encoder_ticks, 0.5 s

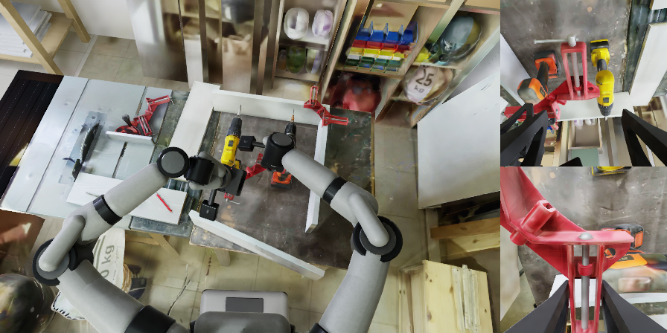R joints -96 29 -77 -86 32 59 -66, 477 -73 278, 2 7 -100, 97 -26 0, 29. L joints -80 56 -52 -117 -22 -54 -74, 398 59 349, 35 -11 -93, 29 96 0, 68. Camera 43 -3 1172, 43 0 -90, 2 -100 2
956,2378,1175,1073,2416,2723,1301,29,1132,2680,1460,721,1799,1433,1210,68

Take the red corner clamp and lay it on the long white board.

955,2345,1186,1105,2414,2743,1294,0,1132,2681,1460,721,1799,1433,1210,68
